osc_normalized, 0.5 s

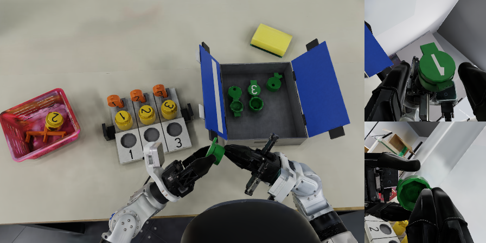R 241 -37 180, 27 88 40, 64 -47 61, 4. L 239 -2 169, 42 -76 49, -58 19 79, 47. Camera 76 54 682, 41 -2 -91, -4 -100 0

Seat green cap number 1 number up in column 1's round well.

[0.000, -0.004, 0.002, 0.005, 0.001, -0.003, 1.00, 0.002, -0.003, 0.001, 0.000, -0.001, 0.008, 1.00]
